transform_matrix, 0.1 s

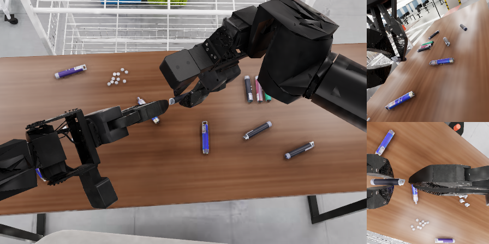R 476 -62 129, -4 37 -93, 87 47 15, 13. L 451 -18 149, 48 -72 -50, 19 64 -75, 19. Camera 145 -10 901, 34 -6 -94, -6 -100 5
right matrix: -0.486 0.873 -0.043 0.476 0.804 0.466 0.370 -0.062 0.342 0.146 -0.928 0.129; gripper: 0.013
left matrix: -0.859 0.187 0.477 0.451 -0.264 0.636 -0.725 -0.018 -0.439 -0.748 -0.497 0.149; gripper: 0.019

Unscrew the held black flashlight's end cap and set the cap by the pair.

right gripper: 0.000
left matrix: -0.820 0.321 0.474 0.452 -0.158 0.669 -0.726 -0.020 -0.550 -0.670 -0.498 0.147; gripper: 0.020
